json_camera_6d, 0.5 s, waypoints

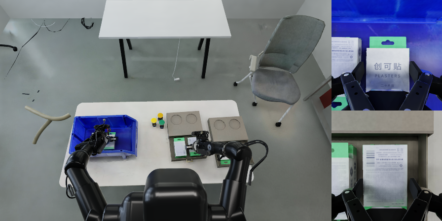R 193 240 1285, -4 19 98, 100 -7 5, 80. L -383 194 1305, -4 13 99, 100 -4 5, 80. Camera 1275, 1 -49 -87
{"right": {"position": [0.193, 0.240, 1.285], "rotation": [-0.076, -0.980, 0.186, 0.996, -0.067, 0.053], "gripper": 0.080}, "left": {"position": [-0.383, 0.194, 1.305], "rotation": [-0.048, -0.990, 0.131, 0.998, -0.043, 0.045], "gripper": 0.080}}

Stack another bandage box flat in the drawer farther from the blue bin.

{"right": {"position": [0.192, 0.240, 1.285], "rotation": [-0.075, -0.980, 0.182, 0.996, -0.066, 0.056], "gripper": 0.081}, "left": {"position": [-0.382, 0.196, 1.310], "rotation": [-0.046, -0.990, 0.136, 0.998, -0.040, 0.042], "gripper": 0.070}}
